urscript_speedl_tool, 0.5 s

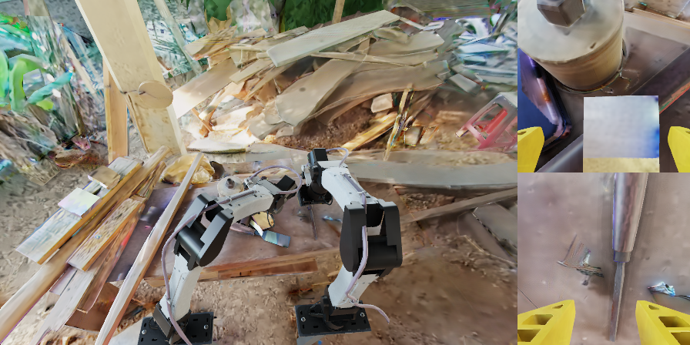R 180 728 482, -3 97 24, 99 0 12, 41. L -34 757 501, -41 72 55, 85 9 52, 88. Camera 826, -1 76 65, 100 1 0

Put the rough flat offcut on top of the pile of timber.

speedl(in_tool([0.000, 0.000, 0.000, 0.00, 0.00, 0.00]), a=5) # right
rq_move(144) # right
speedl(in_tool([-0.019, 0.016, 0.027, -0.06, 0.02, -0.06]), a=5) # left
rq_move(19) # left
